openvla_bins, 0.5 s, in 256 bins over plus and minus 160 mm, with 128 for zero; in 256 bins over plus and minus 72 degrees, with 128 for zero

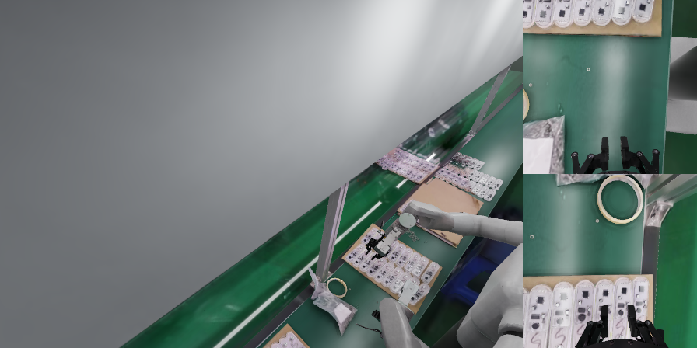R 490 360 1187, -38 75 54, -68 -62 39, 24. L 454 550 986, 24 50 84, 74 47 -49, 15. Camera 1139, 0 -78 -62

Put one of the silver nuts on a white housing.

75 197 108 140 106 77 51 159 144 118 118 147 146 53
